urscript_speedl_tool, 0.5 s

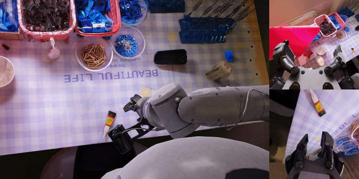R 202 774 76, -10 99 6, -60 -11 79, 41. L -249 498 204, 29 57 77, 93 2 -36, 121. Camera 846, 25 95 18, 97 -25 0

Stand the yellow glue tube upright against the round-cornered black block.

speedl(in_tool([0.104, 0.003, 0.037, 0.16, -0.16, -0.53]), a=5) # right
rq_move(171) # right
speedl(in_tool([0.000, 0.000, 0.000, 0.00, 0.00, 0.00]), a=5) # left
rq_move(0) # left
